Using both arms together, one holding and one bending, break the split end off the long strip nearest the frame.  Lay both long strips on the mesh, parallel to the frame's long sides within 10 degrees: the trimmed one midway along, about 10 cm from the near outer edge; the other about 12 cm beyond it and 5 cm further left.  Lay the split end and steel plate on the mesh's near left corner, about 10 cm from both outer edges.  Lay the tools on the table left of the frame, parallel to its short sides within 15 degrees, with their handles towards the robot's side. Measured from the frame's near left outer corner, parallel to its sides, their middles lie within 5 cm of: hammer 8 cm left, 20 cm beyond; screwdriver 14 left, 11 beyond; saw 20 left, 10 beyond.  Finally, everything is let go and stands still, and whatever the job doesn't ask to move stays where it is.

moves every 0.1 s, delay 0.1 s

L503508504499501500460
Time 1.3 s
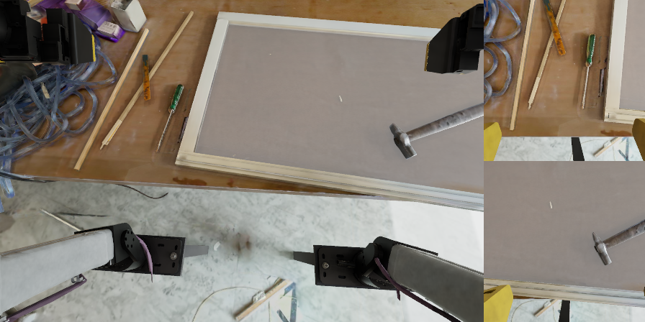C570 R575567309502590544600501494094 L427566318502588547600501495094

L505515507498501500460
L508527512496502500463
L511534516495502500483
L512539519495502500491
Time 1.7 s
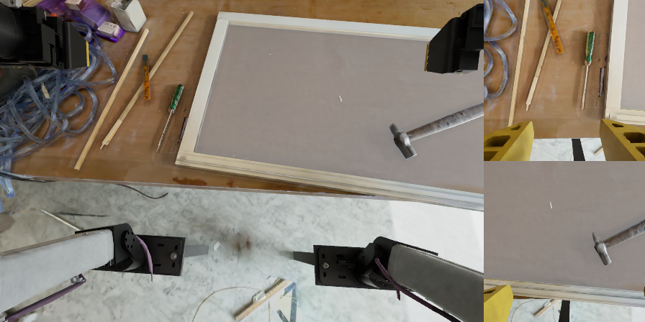C570 R575567309502590544600501494094 L430572320503590543600501492039

L512540521495502501500
L510534520496501501500
L510533521497501501500
L510535521497501500500
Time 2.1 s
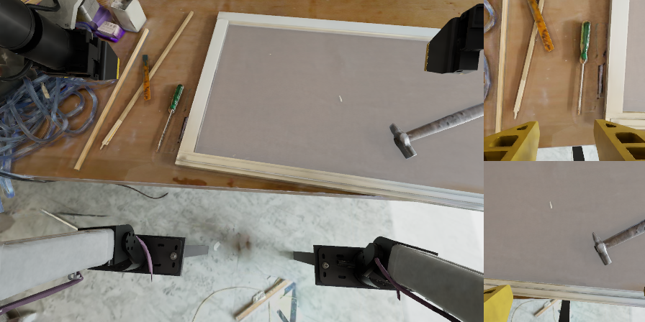C570 R575567309502590544600501494094 L434584326504593537599500488039

L510536519496501500500
L511538520495501501500
L512538520495502501500
L512537519496502501500
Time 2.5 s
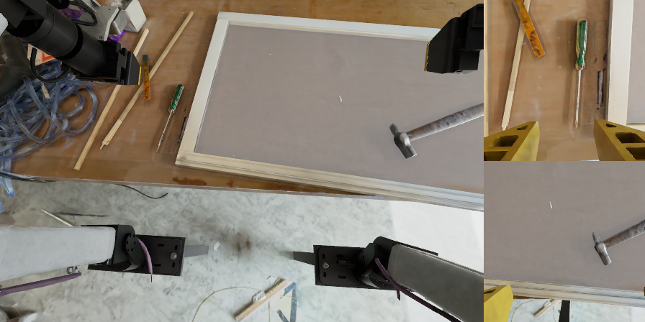C570 R575567309502590544600501494094 L437596332504595532599500485039

L511539518495502501500
L512539518495501501500
L512538518495501501500
L511537516495501501500
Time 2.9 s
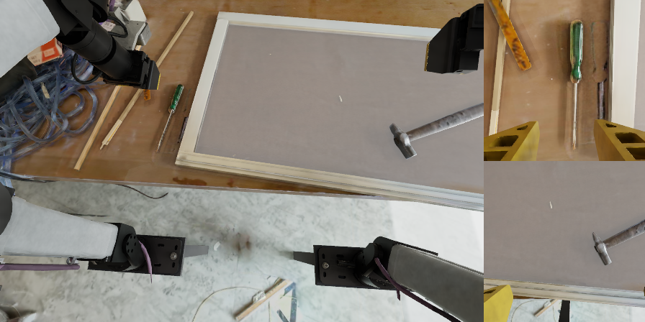C570 R575567309502590544600501494094 L441608338505596527598500482039

L509533513496501501500
L507528510496501501500
L507524508496501501500
L505517504497500500500
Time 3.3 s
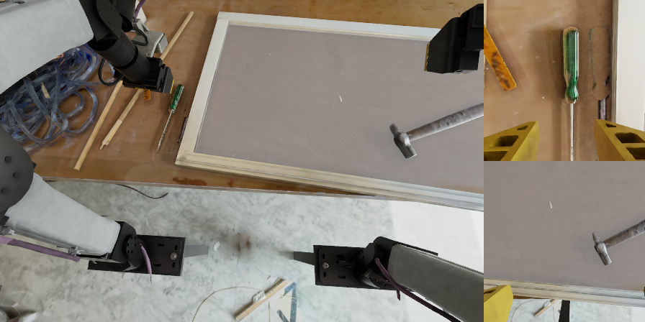C570 R575567309502590544600501494094 L444617342505597523598500479039

L504514503497500500500
L504511503
L504512503497500501500
L504513502497500501500
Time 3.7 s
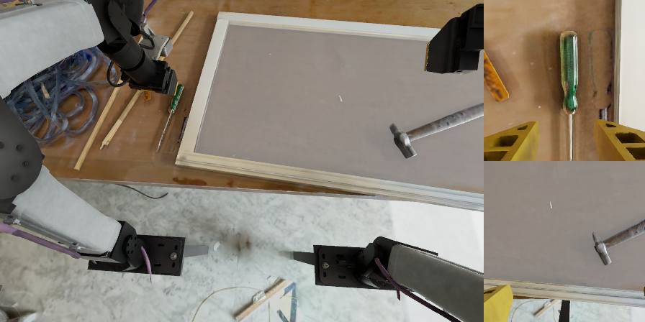C570 R575567309502590544600501494094 L445620343505597522598500479039

L504512503497500501500
L503510504
L503509504497500500500
L503506503
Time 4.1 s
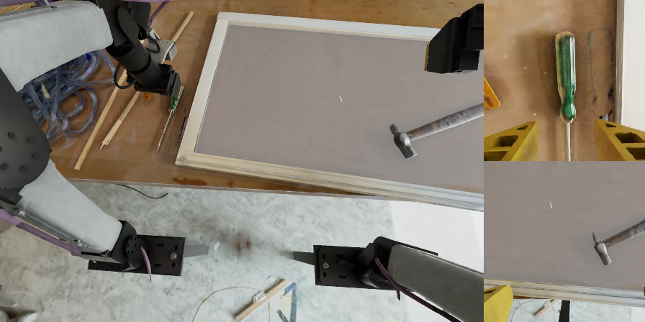C570 R575567309502590544600501494094 L446624344504598520598500478039

L502503502
L502500501
hold
hold
hold
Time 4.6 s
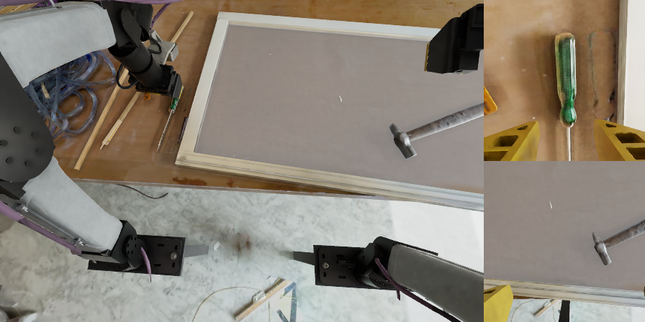C570 R575567309502590544600501494094 L446624345504598520597500478039

hold
L500502497
L500502496
L500501497
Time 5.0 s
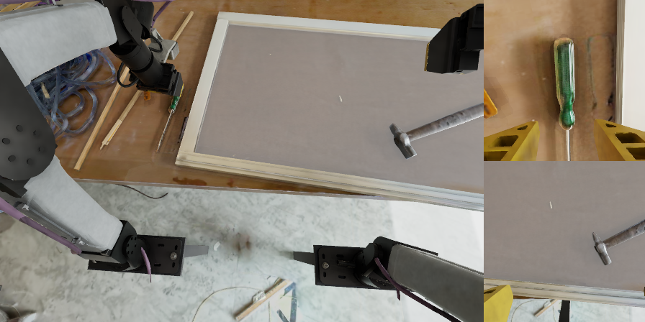C570 R575567309502590544600501494094 L446624345504598519598500478039

hold
hold
hold
hold
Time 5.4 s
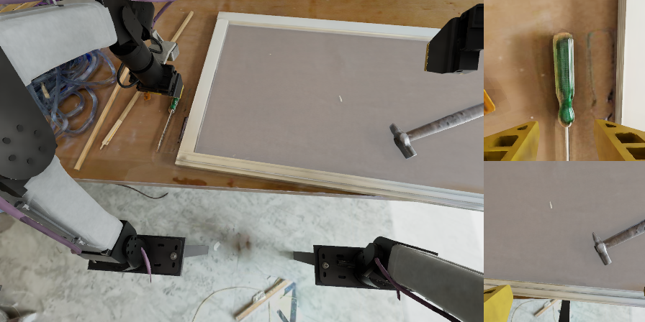C570 R575567309502590544600501494094 L446624344504598518598500478039

hold
L500503501
L500506502
L500509502
L501510503
L501511503
L501512502
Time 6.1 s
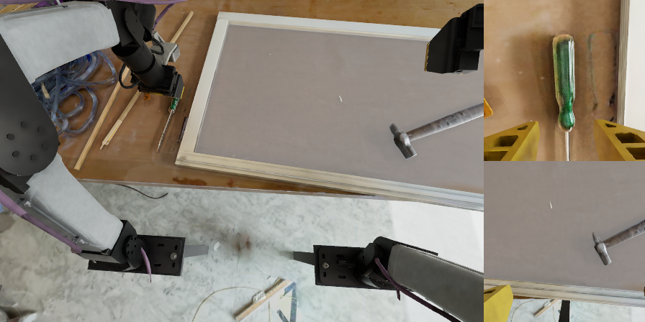C570 R575567309502590544600501494094 L446626345504598518598500478039

L500512501
L500513499
L500514498
L500515498
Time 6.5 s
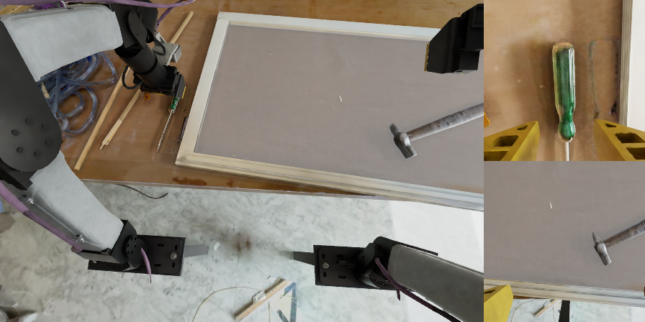C570 R575567309502590544600501494094 L447628346504598519598500478039

L500516498
L500516499
L500516499
L500515499
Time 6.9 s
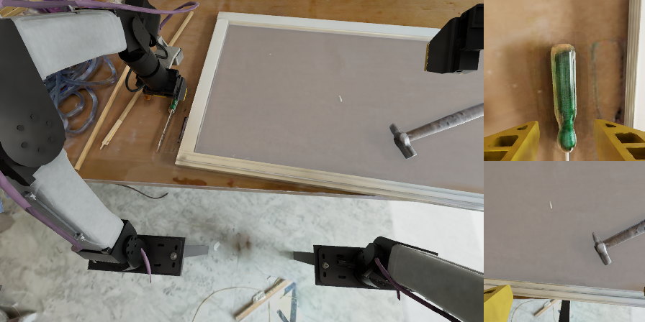C570 R575567309502590544600501494094 L447631347504598519598500478039

L500515498
L500515498
L500516498
L500514498
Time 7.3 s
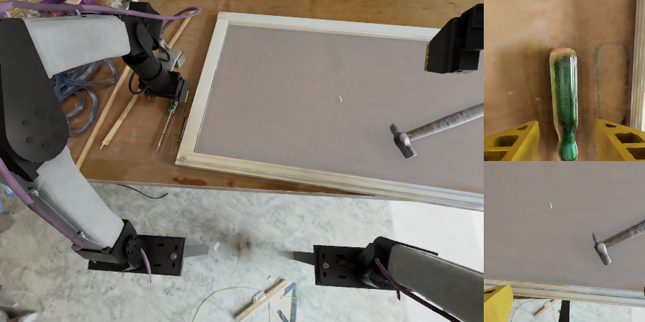C570 R575567309502590544600501494094 L447634348504598519598500478039

L500514498
L500514498
L501515498
L500516497
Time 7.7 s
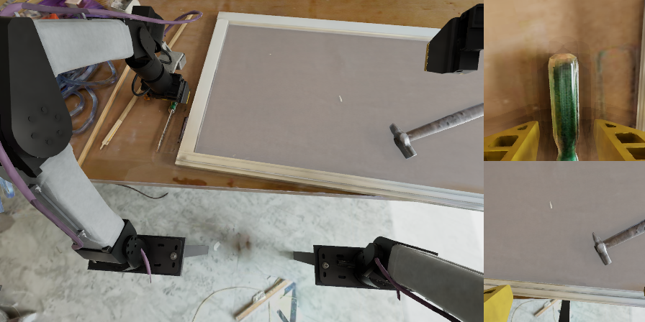C570 R575567309502590544600501494094 L447636348504598519598500478039

L500516497
L500515497
L500515498
L500518497
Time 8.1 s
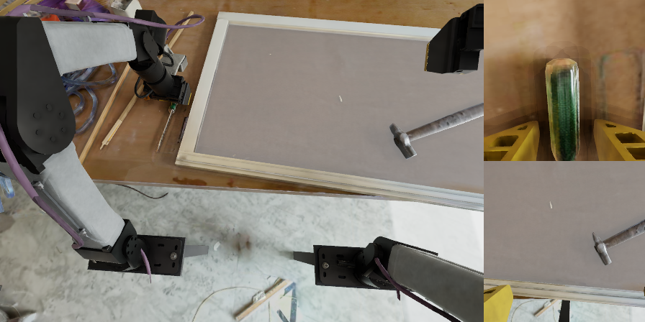C570 R575567309502590544600501494094 L447638349504598520598500478039

L499519496
L500500500500500500500
L500500500
hold
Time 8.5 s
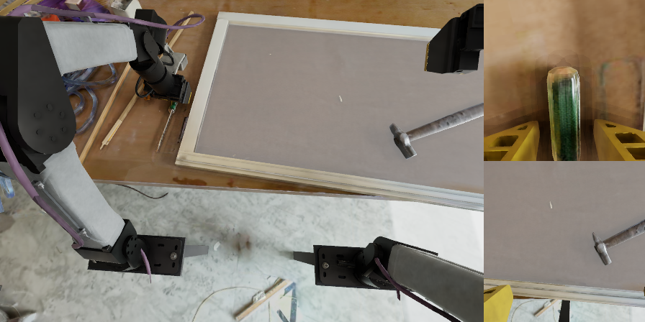C570 R575567309502590544600501494094 L448638350504598521598501478039

hold
hold
hold
L500501500500500500461
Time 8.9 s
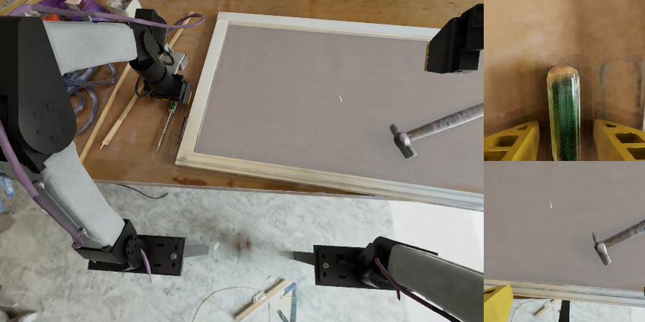C570 R575567309502590544600501494094 L448638350504598521598501478039

L500501500500500500461
L500501499500500500482
L500501499500500500482
L500501499500500500482
L499491499
L500481499
L502466499500498500490
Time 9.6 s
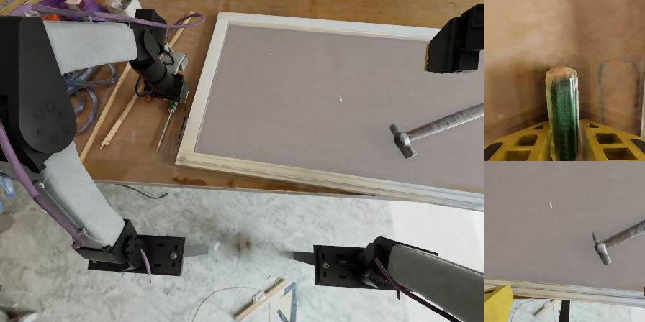C570 R575567309502590544600501494094 L448638349504598519598500478019

L503452500501496500490
L511449498503489500490
L516451493503482500490
L520462488502476500490
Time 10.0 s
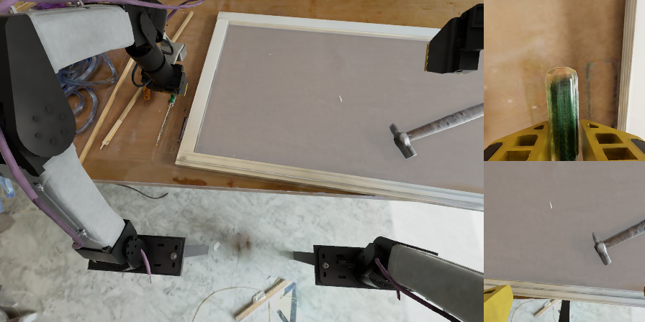C570 R575567309502590544600501494094 L451628350503598520599500485019

L521471487501473500490
L519479487501470500490
L517481489502468501490
L517481491503467501490
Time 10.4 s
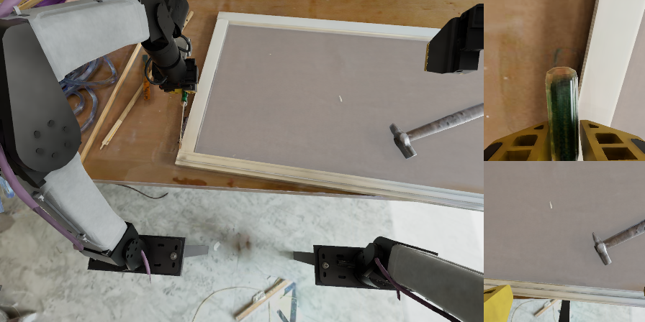C570 R575567309502590544600501494094 L460625345498598517600501509019

L517482492504467501490
L516484492503467501490
L516488491502467501490
L516491490502467501490
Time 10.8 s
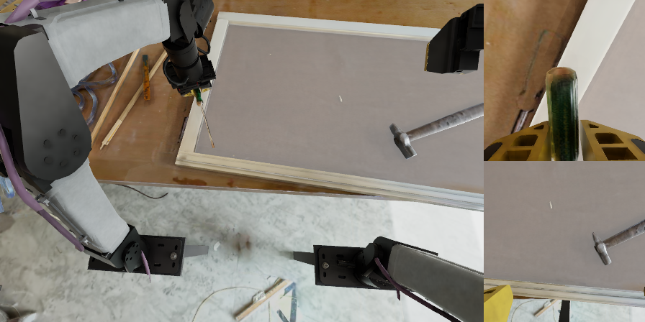C570 R575567309502590544600501494094 L468621343493598518593500536019

L515495489500468502490
L515498487499468502490
L515497488499468502490
L514496487500467502490
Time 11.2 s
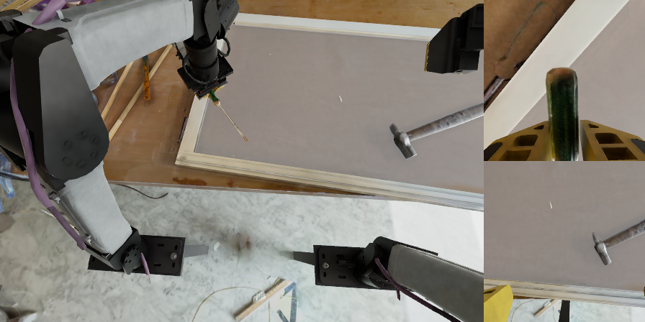C570 R575567309502590544600501494094 L476620341489598516579499561019

L514496486499467503490
L513497486499468503490
L513499486499468503490
L513504484498468503490
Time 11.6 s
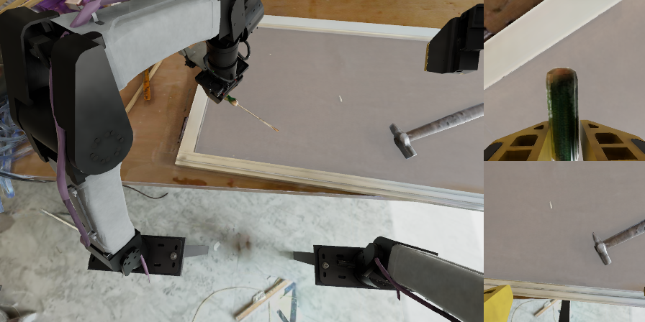C570 R575567309502590544600501494094 L485620338486598512559499581019

L513508484498468504490
L509517486498473504490
L503523487498479504490
L498523490498484503490
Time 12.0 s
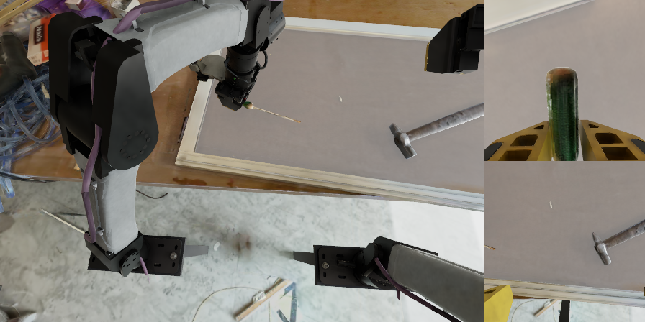C570 R575567309502590544600501494094 L491625335482598507537500593019

L496520492499488503490
L496519494499492502490
L496518494499496502490
L496516495498498502490
